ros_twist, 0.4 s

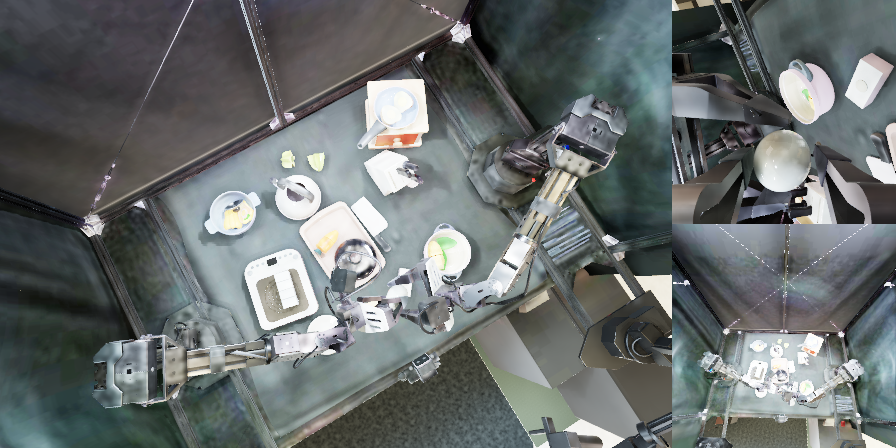R -139 -13 200, 31 75 -58, -94 17 -29, 60. L -136 -2 190, -1 -86 -50, 34 47 -81, 42. Camera -83 119 1127, 16 -10 -98, -49 -87 0

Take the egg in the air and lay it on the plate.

right_twist: {linear: {x: -0.015, y: -0.047, z: 0.037}, angular: {x: 0.00, y: 0.00, z: -0.01}}
right_gripper: {position: 0.061}
left_twist: {linear: {x: -0.001, y: 0.003, z: 0.007}, angular: {x: 0.00, y: 0.00, z: 0.00}}
left_gripper: {position: 0.000}
